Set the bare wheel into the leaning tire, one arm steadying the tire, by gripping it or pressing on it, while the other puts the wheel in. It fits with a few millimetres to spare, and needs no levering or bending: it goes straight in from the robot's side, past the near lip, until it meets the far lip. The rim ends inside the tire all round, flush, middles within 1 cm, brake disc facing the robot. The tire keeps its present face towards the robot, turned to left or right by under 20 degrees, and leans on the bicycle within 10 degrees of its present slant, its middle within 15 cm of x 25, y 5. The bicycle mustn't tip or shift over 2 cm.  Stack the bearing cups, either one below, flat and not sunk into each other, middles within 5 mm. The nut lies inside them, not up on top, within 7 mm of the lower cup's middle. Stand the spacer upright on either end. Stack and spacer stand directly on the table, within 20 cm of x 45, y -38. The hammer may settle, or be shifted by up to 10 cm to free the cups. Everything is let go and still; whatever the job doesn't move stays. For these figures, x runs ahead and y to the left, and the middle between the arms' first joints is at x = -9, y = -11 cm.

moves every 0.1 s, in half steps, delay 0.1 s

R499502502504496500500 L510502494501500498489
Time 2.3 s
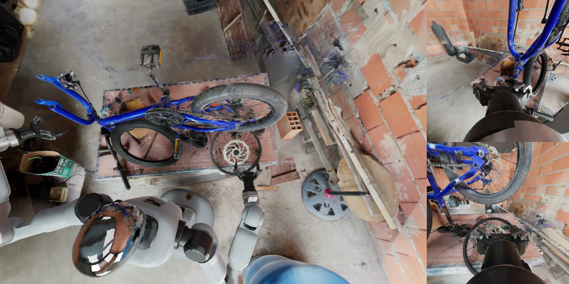C574 R542762302499529596600500501102e514768149 L317726338559559555569500427102e296708214

R500506504508494502500 L521504486501500498489
R503518508515488506500e507486490 L540508471504500497466
R501524512523484508500e509492496 L556510462505500494472
R503528506512490504500 L542510472502500496481
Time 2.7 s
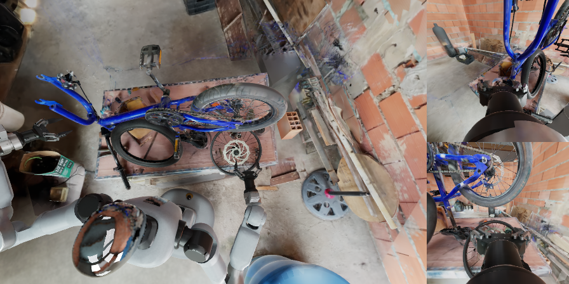C574 R541763304490516598600502510102e515768149 L323727334560556558570500428070e298710208

R503526508513490505500 L543512473504502497467
R498514512522484505500 L552510466505500496471e525506448
R507522508513490505500 L540508471504500497480e521494457
R506520510515490506500 L544512471504502497468
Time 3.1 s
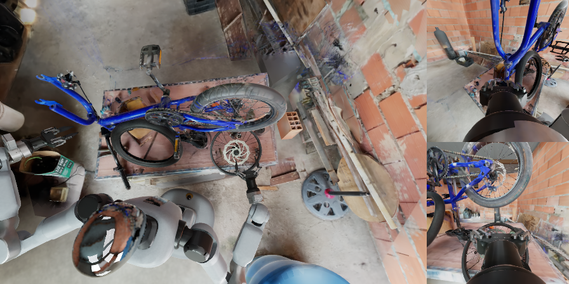C574 R541766306481503598598503519102e516770152 L332729328561552559570500428035e303713199

R498516512524484506500 L555514464505502496472
R504520509515490506500 L544510471502502496481
R505522512515490506500 L549508480502502496484e519498467
R500518513524482506500 L559510479505500496488e526498459
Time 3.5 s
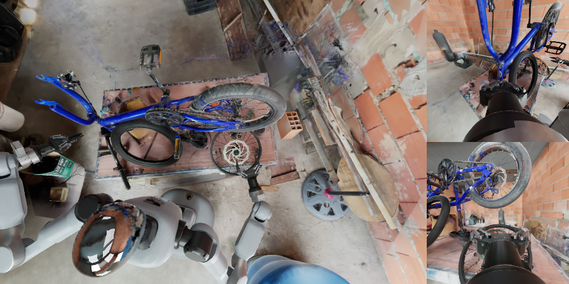C574 R540768307472491596596502528102e518774158 L340730324563549561570500428006e307715192

R505534521523482508500 L571516476504500497495
R508538524521486507500 L575514483504500497500
R505540525520488506500 L575514485503502495500
R505540525515490506500 L566512487e519496476
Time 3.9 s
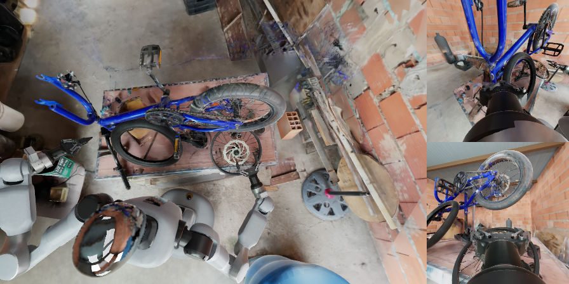C574 R540774311461474589592500540102e521780169 L353732320563546562570500429000e311716186

R505530521509494505500 L546510490502502496500e515482481
R504518514505498503500 L537510490
R501510507 L533508493
R499508506504498502500 L533506493501500498500
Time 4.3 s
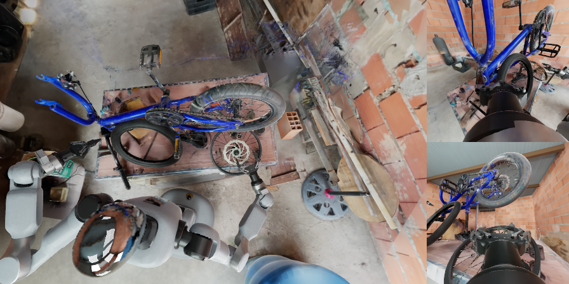C574 R541779314460469586591500542102e521784177 L361734319564544562570500428000e313716183

R498506504 L526504493
R500504504 L521504495e508488489
R499502502 L515502497e506484492
L511504497
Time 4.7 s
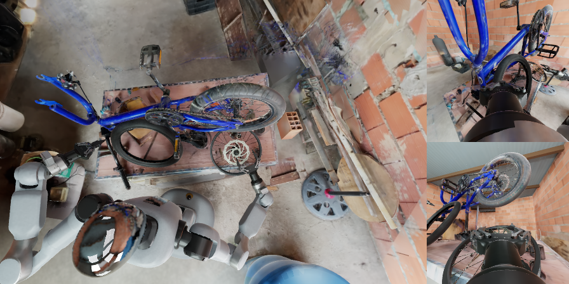C574 R541780315459468586590500543102e521784179 L366735318565543563570499428000e314716182

L511502497503500499500
L513502498
L513502498
Re512494499 L513502498
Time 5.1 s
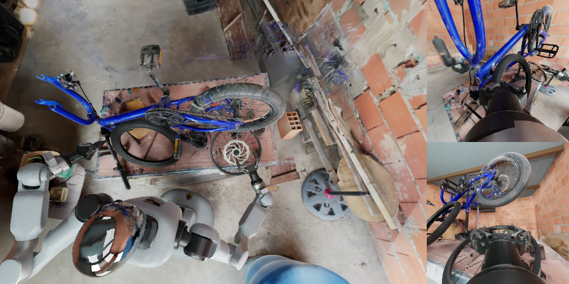C574 R541780315459468585590500543102e522784179 L367735318565543563570500428000e315716181

Re513494500 L508502497
L503502499
hold
hold
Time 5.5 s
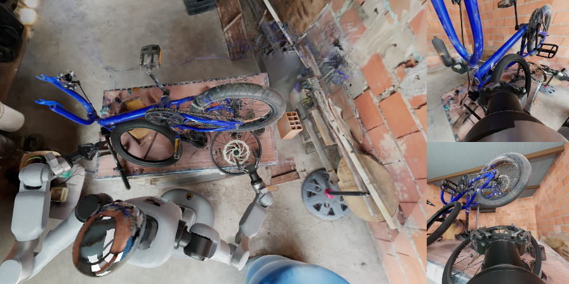C574 R541780315459468585590500543102e523784179 L368735318565542563570500428000e315716181

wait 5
R496502507503498499500
R493504514
R490506524
R488508527501500498500
R489506526
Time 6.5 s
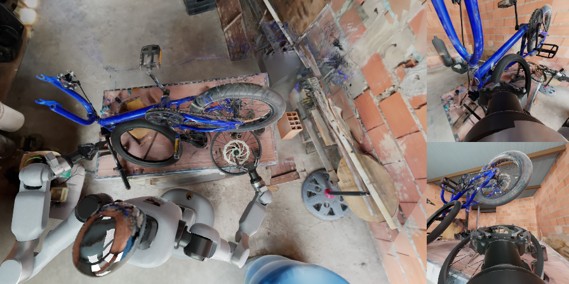C574 R539781318458468585590498544102e523785182 L368735318565542563570500428000e315716181

R491502518503502499500
R493504514
R493508512
R495508513
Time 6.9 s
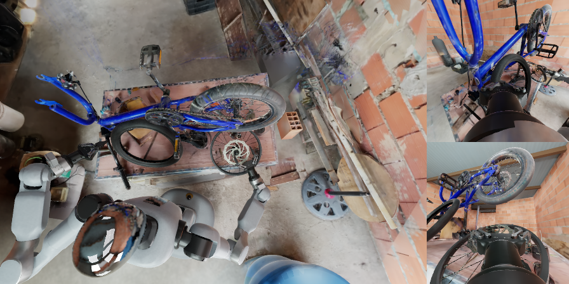C574 R538782321459467585590497543102e522786184 L368735318565542563570500428000e315716181

R495506513
R496506512
R497506510
R496504507
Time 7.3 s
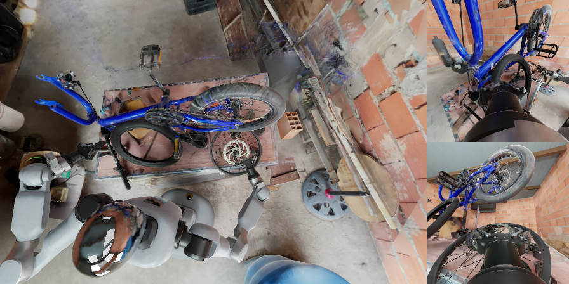C574 R538784323459467585590498543102e522787186 L368735318565542563570500428000e315716181

R496500503
R497498501501500498469
R497498501501500498469
R499498502500500500477
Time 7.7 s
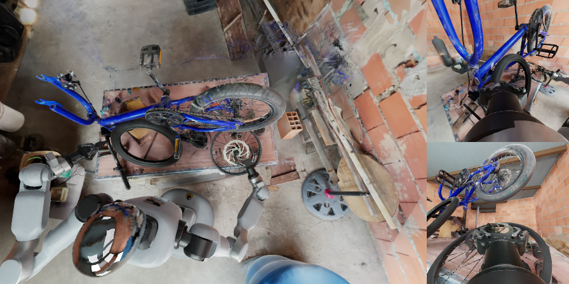C574 R537784323459467585590497543089e522787186 L368735318565542563570500428000e315716181

R499498502500500500483
R499498502500500500483
R499498502500500500483
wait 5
R500496500
R500492500
R500490500
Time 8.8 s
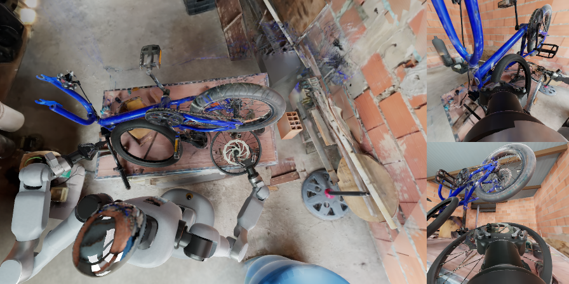C574 R537784324459468585590497543090e522787186 L368735318565542563570500428000e315716181

R501478498502500496490
R502466496501500494490
R502446488499498488490
R500432482499498484490
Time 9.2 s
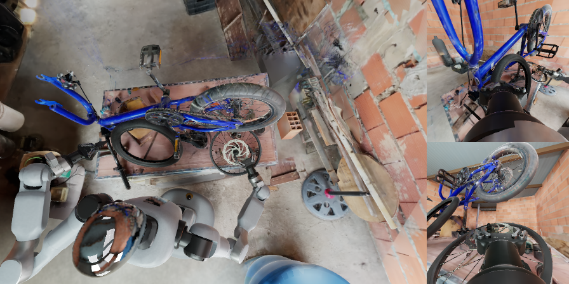C574 R536779322456472585590494544090e524784182 L368735318565542563570500428000e315716181

R497428476499498481490
R493430471497498480490
R493444474499498484490
R494456481502500488490
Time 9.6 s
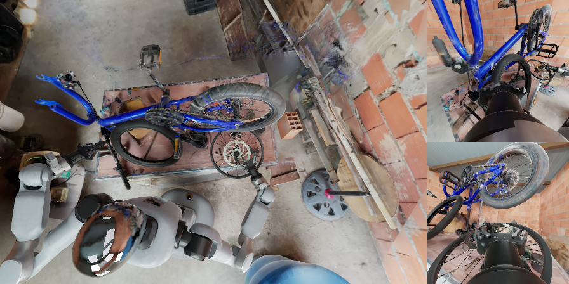C574 R535770318452479585588486546090e528780176 L368735318565542563570500428000e315716181

R498474490
R500482496
R503486499
R504488500
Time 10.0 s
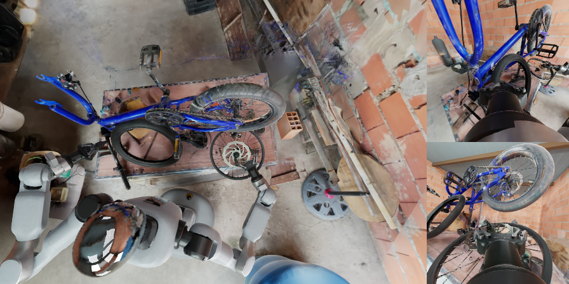C574 R534768317452481586588484546090e528778174 L368735318565542563570500428000e315716181

R504488500
R504488500
R504488500
R502492501
R502494501
hold
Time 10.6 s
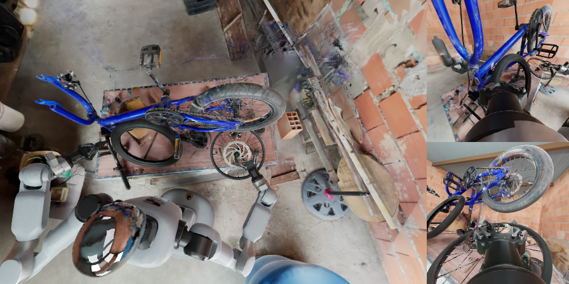C574 R535767317452480586588483545090e529778174 L368735318565542563570500428000e315716181

hold
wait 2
R492498494501498498490
R486496488502496496490
R467494472505494491490
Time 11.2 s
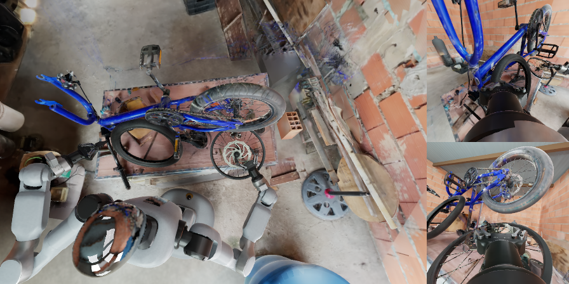C574 R533765315450480584587481546090e528778172 L368735318565542563570500428000e315716181

R453490460507492486490
R441490453508490484490
R442488451510490485490
R453492460507492488490
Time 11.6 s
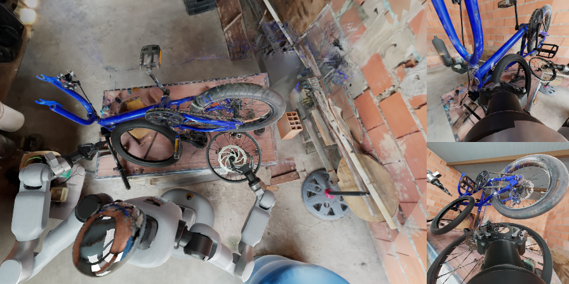C574 R523762307443480580581468550090e526776167 L368735318565542563570500428000e315716181

R452492461507494488490
R446490456508492484490
R451492461507492488490
R452494463507494488490
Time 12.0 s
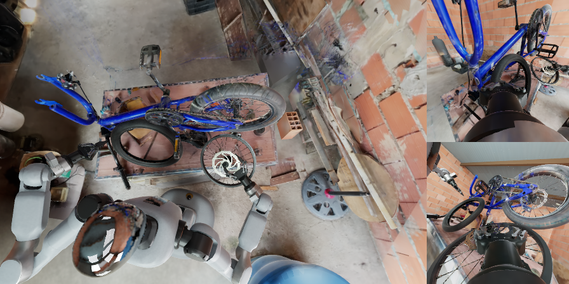C574 R514760300438481576575459551090e522775162 L368735318565542563570500428000e315716181

R444496461509494487490e457508479
R448498466506492489490e456514486
R449496469506494492490
R443498468507496490490
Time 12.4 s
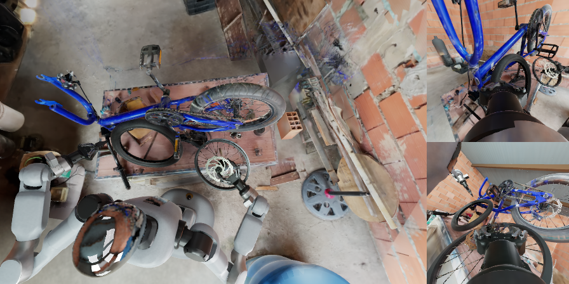C574 R504758293433482572569449552090e516776158 L368735318565542563570500428000e315716181

R445502471505496491490
R445502471505496491490 Le502490496
R440502468507496490490e444506482 Le502490496
R443500470505496494490e445508485
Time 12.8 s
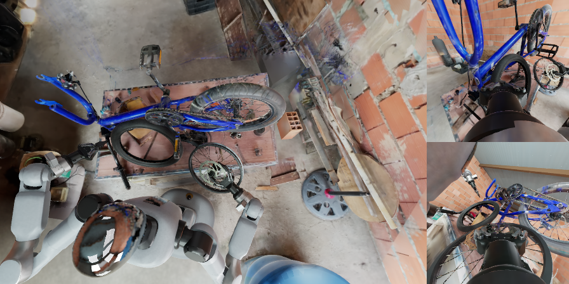C574 R492759287429485568562441551090e509775154 L368735318565543563570500428000e315715181

R446498474505496494490 L503500504
R439500470505496491490 L504502505
R442502472504496493490 L505502503
R439500475505494494490 L510506507
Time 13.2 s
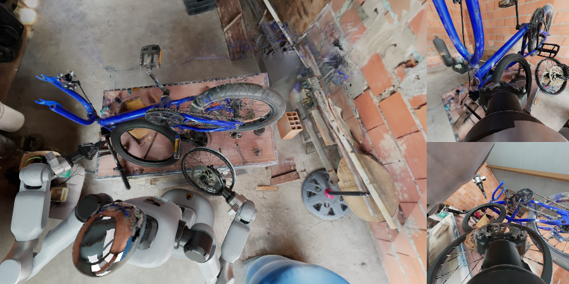C574 R480758281425486565556434550090e500775151 L368736319564543564570500429000e314715182

R433500476508492493490 L511508513
R441498478507492495490 L512508511
R439498486506490497490 L511508513
R429502492508484497490 L512510515
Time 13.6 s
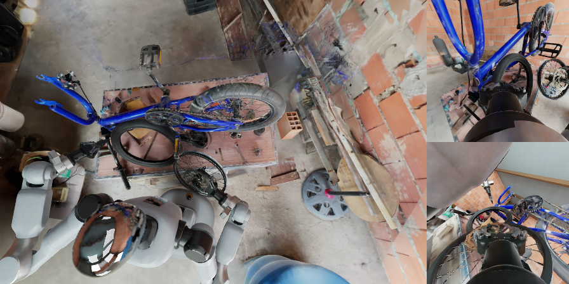C574 R470758277421487560550429549090e496776150 L369737321564543564570500429000e313715184

R437500496507484499490 L512508511
R439498504509484500490e519516524 L511508510
R431500507509480500490e529522535 L511508513
R438498506508480502490 L511508510
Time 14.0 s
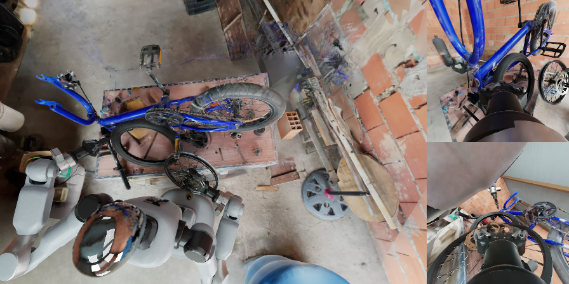C574 R456758277413485547541424550090e498780157 L371739324564543564570500429000e310715187

R438498510506482501490 L507506508
R431500516505482498490 L504504509
R438496515504486502490 L503504508
R441492518504488502490e514520541 L503504506
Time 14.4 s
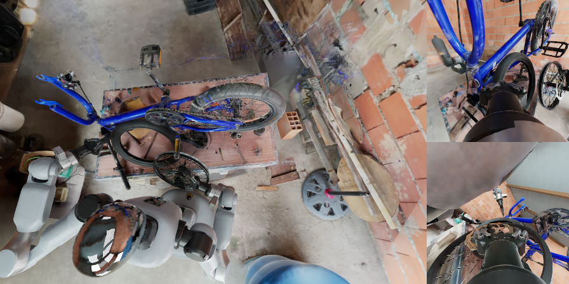C574 R445758279409485537534421551090e500785165 L372740325565543563570500429000e309715189

R433492524500490500490e518522548 L503504506
R441490521499490502490 L502502505
R440486520499492502490 L502502505
R433486528499492502490 L502502505
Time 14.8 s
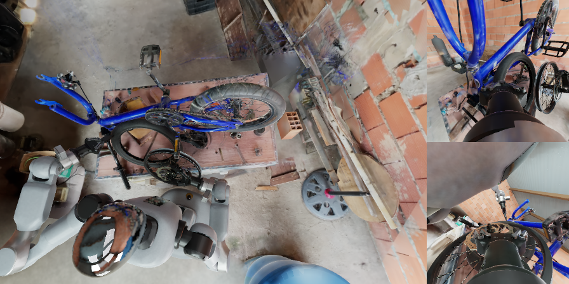C574 R432757285406486531529420553090e502790175 L372740327565543563570500429000e308715190

R440484523499492502490e510516550 L502502505
R440484523500492500490e519514550 L502502505
R435488525501492498490 L502504505
R444486520501494503490 L503504506
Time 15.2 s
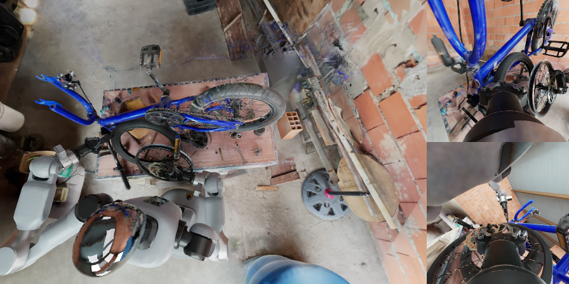C574 R421754289404487526525419553090e503793186 L372740327565542563570500428000e308715190

R445480523504494505490e508510549 L503504506
R439482526505494503490e520508560 L502504505
R448486518504494500490 L502504505
R454490514502496501490 L502504505
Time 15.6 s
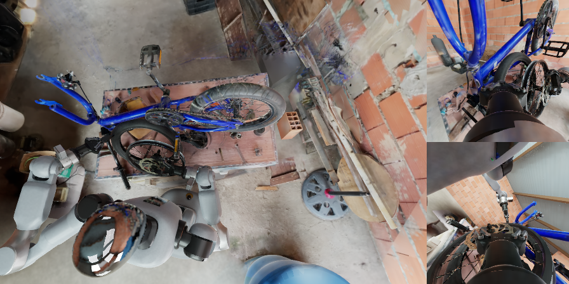C574 R412752293403486522523417551090e503795195 L372740327565542563570499428000e308715190

R458488519504498502490e513502543 L502504505
R461488518e529498544 L502504505
R468496513502496501490 L502504505
R472500510 L502504505
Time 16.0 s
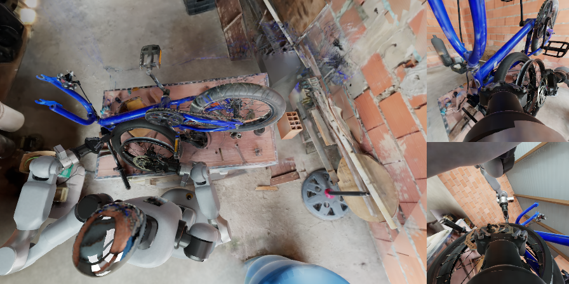C574 R405750297403486520523416550090e506795204 L372740327565542563570499428000e308715190

R478496511502498501490e519496528 L502504505
R481496510e531492527 L502504505
R485502508 L502504505
R486502506502500501490 L502504505
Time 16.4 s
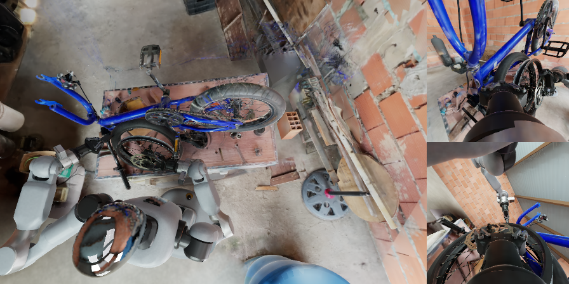C574 R403750298403486519522415549090e509794208 L372740327565542563570499428000e308715190

R486498506e518494516 L502504505
R486496509e526492520 L502504505
R487502507 L502504505
R490504506 L502504505
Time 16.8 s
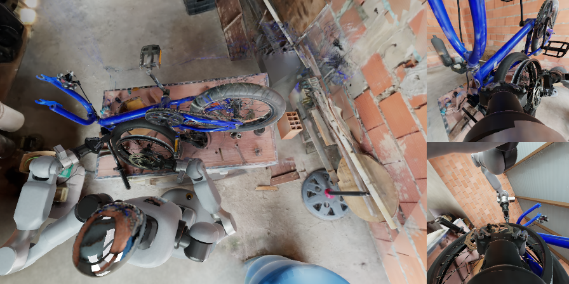C574 R401750299403485519522415548090e512793211 L372740327565542563570499428000e308715190

R494498503 L502504505
R495496502e510496507 L502504505
R495496502e511496506 L502504505
R496500500 L502504505
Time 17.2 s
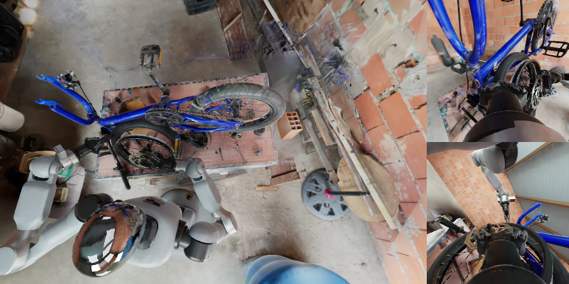C574 R401750300403485519522415548090e513793212 L372740327565542563570499428000e308715190

R496498500 L502504505
R497498501 L502504505
L502504505
L502504505
L502504505
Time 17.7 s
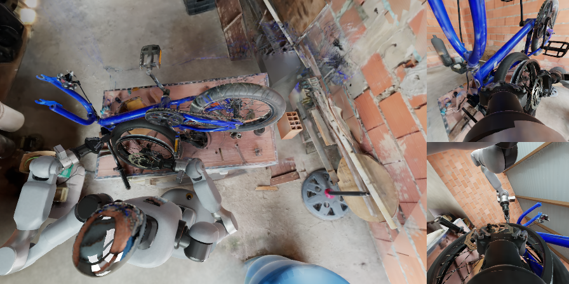C574 R400750300403485519523415548090e514793212 L372740327565542563570499428000e308715190

L502504505
L502504505
L502504505
L502504505
R502502505 L502504505
R502504510 L502504505
R503504520 L502504505
R503504524e520490531 L502504505
